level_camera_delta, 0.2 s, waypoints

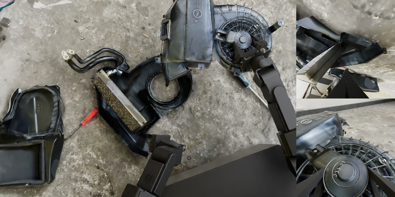R 345 1181 351, -39 30 87, 92 3 40, 67. L 9 1347 -18, -49 84 24, -12 21 -97, 0. Camera 1465, 0 99 12, 100 0 0

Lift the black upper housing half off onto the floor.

R540512508500508497459 L496487504510489495500
